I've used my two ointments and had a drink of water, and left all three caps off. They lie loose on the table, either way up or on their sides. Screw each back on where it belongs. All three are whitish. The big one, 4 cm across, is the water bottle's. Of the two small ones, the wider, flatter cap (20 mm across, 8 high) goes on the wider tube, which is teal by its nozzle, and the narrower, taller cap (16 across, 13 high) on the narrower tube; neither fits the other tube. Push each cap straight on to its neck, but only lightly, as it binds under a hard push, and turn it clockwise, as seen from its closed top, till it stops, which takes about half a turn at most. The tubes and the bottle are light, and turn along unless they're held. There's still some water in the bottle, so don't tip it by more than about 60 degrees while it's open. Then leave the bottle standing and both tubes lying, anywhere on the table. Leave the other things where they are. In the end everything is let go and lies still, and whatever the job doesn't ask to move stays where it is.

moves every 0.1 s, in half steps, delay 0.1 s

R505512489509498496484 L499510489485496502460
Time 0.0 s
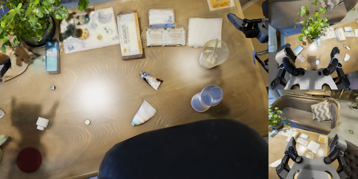C581 R575676338456527586589498546121e595704217 L407675298503560580600500496120e408680183

R512524479519498491484 L499520481468492501460
R520542468521498492489 L502518480463490499460e436428519
R519544464521496494500 L502518478463490498475e435416516
R524554459518494497500 L495524474463492498487
R528558454518492497500e518478424 L498526472464492494495
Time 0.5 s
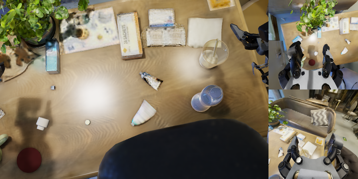C581 R577681331454513588586483548105e592704204 L407680293499580560600498504067e398668186

R521544471507496498500e539476445 L494514484478494498500e461422499
R518548468501492498500 L493516481481492494500e473438500
R518544459508484502500 L497524474474488488500
R523544471501492502500e547472468 L495518480479492492500
R523542471497492503500e565464469 L497516480482490489500e489464501
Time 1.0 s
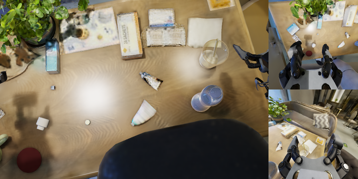C581 R582692322446504584582478553105e597699193 L407686287502591541599492513064e390653188

R515550456499480504500 L500524473478486481500e488462497
R517546470498488501500 L493518481485490487500
R519540470495490503500e554466487 L495518482487486486500
R516542459496482505500e570454489 L500526473485482479500
R514544467494486500500 L498520479490486485500e494468484
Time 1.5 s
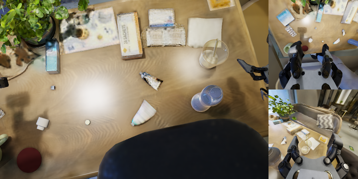C581 R586700314436501577575481563105e609691188 L408691281513595528595480525064e388647187

R508542465493486502500 L495520480492484485500e492454477
R506542452494478507500e558458502 L494524471489478480500
R510538465493486502500e562452503 L494522477492484485500
R503542461492486500500 L494522477494482486500
R495540446494480505500 L500524473494476479500
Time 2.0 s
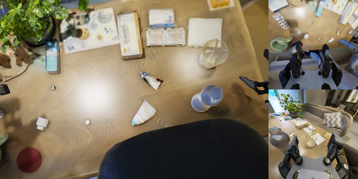C581 R588709304426503567566486574105e622682188 L408696276524594524586467540064e387639182

R501534463493486502500e544460513 L494522477493482488500
R499532462493486502500e552452521 L494524477493482490500
R492540443493476504500 L501524475493474481500e503404488
R495536459491484502500 L494522477493482490500e504424495
R498530464493486502500 L489528474492480491500
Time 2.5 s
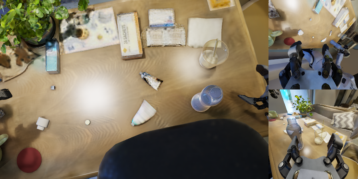C581 R586717293416502554554492584105e631674192 L409701271534590526570457557064e387625177

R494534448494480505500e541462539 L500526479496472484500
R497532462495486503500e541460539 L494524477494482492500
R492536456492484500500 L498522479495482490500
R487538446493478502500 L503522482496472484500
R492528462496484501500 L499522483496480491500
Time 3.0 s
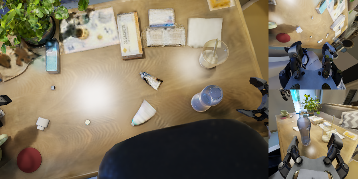C581 R584725282409502541541497591105e637669199 L409706267539587531552452571064e389615177

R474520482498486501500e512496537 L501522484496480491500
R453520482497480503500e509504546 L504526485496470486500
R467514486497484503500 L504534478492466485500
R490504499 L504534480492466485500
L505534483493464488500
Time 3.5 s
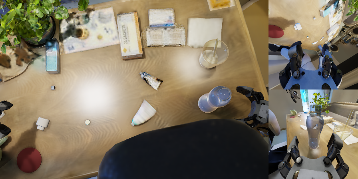C581 R578730276404501529529500596105e638669206 L409713263540583538526450583064e390612176

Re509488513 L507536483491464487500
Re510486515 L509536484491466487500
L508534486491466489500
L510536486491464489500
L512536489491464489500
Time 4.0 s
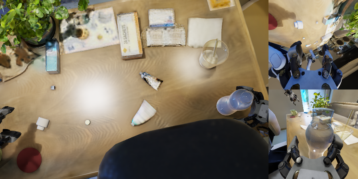C581 R578730276404501529529500596105e639668208 L410721260535582545491455589064e390612175

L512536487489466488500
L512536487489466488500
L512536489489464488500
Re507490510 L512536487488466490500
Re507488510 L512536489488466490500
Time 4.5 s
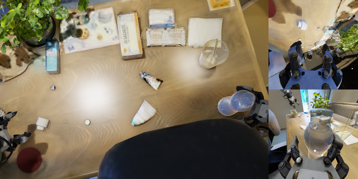C581 R578729276404500529529500596105e640668208 L412730257527583548458465584064e389616175

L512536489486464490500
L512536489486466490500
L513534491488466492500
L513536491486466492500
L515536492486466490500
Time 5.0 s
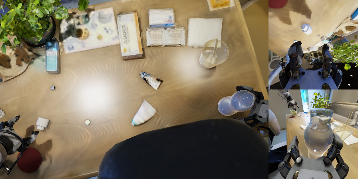C581 R578730276404501529529500596105e640667210 L414739255518587546431478569064e388623176

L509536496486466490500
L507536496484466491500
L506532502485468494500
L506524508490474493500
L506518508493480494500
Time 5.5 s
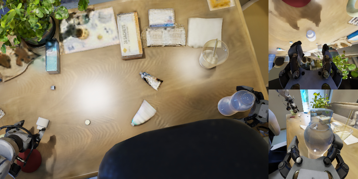C581 R578730276404501529529500596105e640667210 L416747254512592538412492547064e388633176

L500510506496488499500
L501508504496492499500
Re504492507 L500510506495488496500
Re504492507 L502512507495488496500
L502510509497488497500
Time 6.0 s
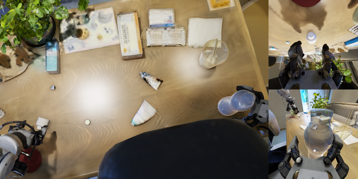C581 R578730276404501529529500596105e641666210 L417751254510593534407497536064e388638177

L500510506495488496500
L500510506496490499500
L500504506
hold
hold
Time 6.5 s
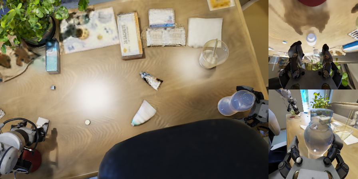C581 R578730276404501529529500596105e641666211 L417753255509594532404499529064e388643178

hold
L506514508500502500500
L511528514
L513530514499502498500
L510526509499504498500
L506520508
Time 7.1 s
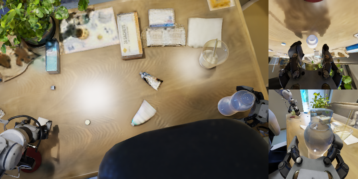C581 R578730276404501529529500596105e641666211 L419757258510594532405500531064e389648179

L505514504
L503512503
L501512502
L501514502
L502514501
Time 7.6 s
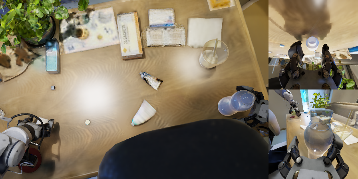C581 R578730276404501529529500596105e641666211 L420760259510594532405500531064e390652180

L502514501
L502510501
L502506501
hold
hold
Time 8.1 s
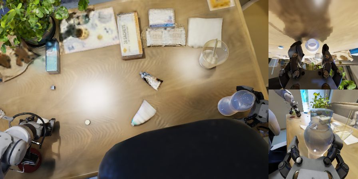C581 R578730276404501529529500596105e641666211 L420762260510594532405500531064e391654180

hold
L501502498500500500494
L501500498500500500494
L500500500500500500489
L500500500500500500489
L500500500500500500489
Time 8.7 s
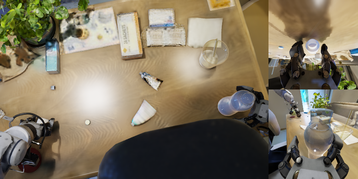C581 R578730276404501529529500596105e641666211 L420763260510594532405500531054e391654180

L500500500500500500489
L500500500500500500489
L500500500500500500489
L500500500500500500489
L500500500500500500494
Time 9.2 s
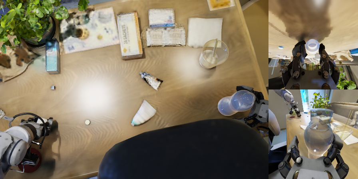C581 R578730276404501529529500596105e641666211 L420763260510594532405500531041e391654180

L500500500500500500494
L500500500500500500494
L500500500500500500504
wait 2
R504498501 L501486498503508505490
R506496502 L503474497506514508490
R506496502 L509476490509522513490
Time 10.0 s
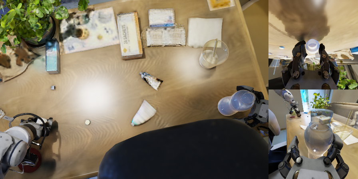C581 R578729276404501529529500596105e641666211 L420761260509594533406497535041e391653180

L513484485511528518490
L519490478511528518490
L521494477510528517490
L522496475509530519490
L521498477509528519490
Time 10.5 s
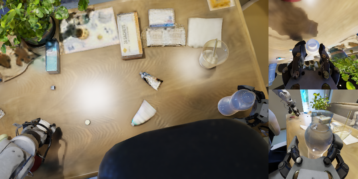C581 R579729277404501529529500596105e641665211 L423757257503591541420477555041e390648178

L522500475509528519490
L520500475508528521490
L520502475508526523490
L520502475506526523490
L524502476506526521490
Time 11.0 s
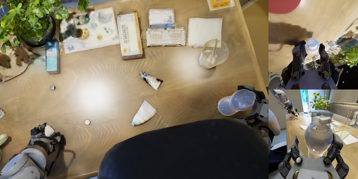C581 R579729277404501529529500596105e641665211 L426757252496587550444457570041e390648177

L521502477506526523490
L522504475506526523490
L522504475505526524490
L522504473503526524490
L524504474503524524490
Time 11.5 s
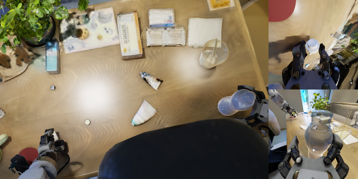C581 R579729277404501529529500596105e641665211 L430757248489581557474442577041e391651175

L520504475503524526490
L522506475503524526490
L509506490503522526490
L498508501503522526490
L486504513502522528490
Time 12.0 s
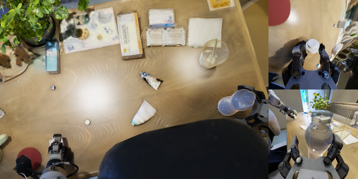C581 R579729277404501529529500596105e641665211 L434757244484576563507437577041e393656175

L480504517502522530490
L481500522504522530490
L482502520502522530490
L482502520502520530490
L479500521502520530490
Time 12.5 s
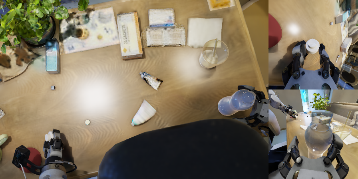C581 R579729277404501529529500596105e641665211 L429757249478569569539442571041e394659176

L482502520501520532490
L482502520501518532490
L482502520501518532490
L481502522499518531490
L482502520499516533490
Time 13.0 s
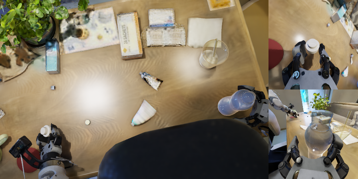C581 R579729277404501529529500596105e641665211 L425757254472561574566457561041e395662178

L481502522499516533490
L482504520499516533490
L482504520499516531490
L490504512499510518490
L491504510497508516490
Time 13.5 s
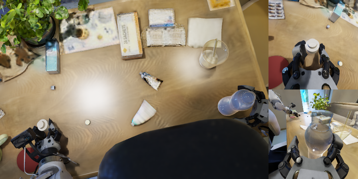C581 R579729277404501529529500596105e641665211 L420757259467553578584479550041e396666180

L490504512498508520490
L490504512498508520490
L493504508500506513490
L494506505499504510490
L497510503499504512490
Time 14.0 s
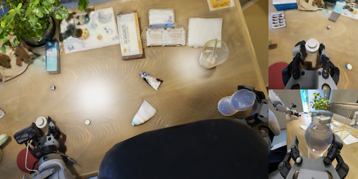C581 R579729277404501529529500596105e641665211 L418758261464549580589492545041e398668182

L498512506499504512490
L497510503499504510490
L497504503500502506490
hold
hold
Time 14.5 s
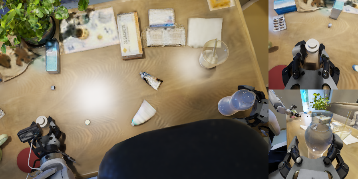C581 R579729277404501529529500596105e641665211 L418760262463546580591499542041e399670183

hold
hold
R504500501 L507484483500500500519
R507498504 L514466467500500500519
R508500507 L504456495502498501514
R508500507 L486452533503494503500
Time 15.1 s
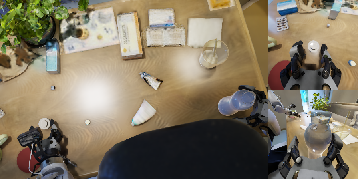C581 R579729277404500529529501596105e641665211 L419756259462546580590500543057e398668182

R507500504 L480456546505494504500
R507500504 L479468552496490493500
R508500507 L475476557487484482500
R507500504 L480472553493488488500
R504502501 L487476544492488485500
